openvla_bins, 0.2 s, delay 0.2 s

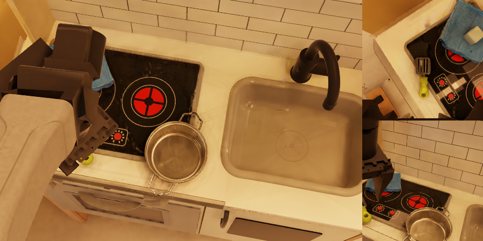R -138 46 729, -25 14 96, 68 -68 28, 44. Camera 780, 0 -35 -94

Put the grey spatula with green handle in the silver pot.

121 127 141 128 128 128 153
